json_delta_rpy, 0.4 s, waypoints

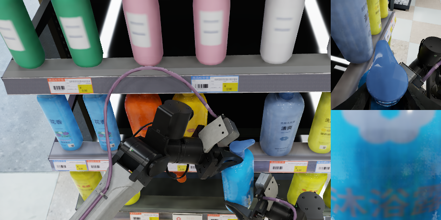R 224 -74 236, 49 87 0, 87 -49 3, 84. L 222 -57 400, 24 -87 -44, -96 -28 3, 32. Camera -246 5 1077, 66 11 -74, 7 -99 -8

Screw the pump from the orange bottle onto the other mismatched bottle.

{"right": {"position": {"x": -15.6, "y": 9.3, "z": 3.7}, "rotation": {"roll": 0.1, "pitch": 2.0, "yaw": 7.0}, "grip": 0.49}, "left": {"position": {"x": -15.0, "y": -3.7, "z": 0.3}, "rotation": {"roll": -0.5, "pitch": -1.7, "yaw": -7.2}, "grip": 0.00}}
